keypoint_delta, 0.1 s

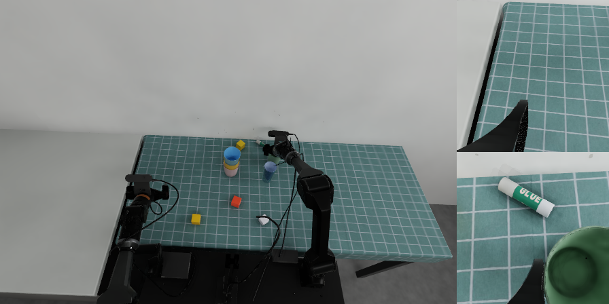R 265 993 698, 7 84 54, 100 -2 -10, 77. L -272 868 433, -2 65 76, 100 0 2, 99. Camera 1086, 2 82 57, 100 -3 0

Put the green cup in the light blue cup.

R490432494500499495477501508 L500500500505500500496500500
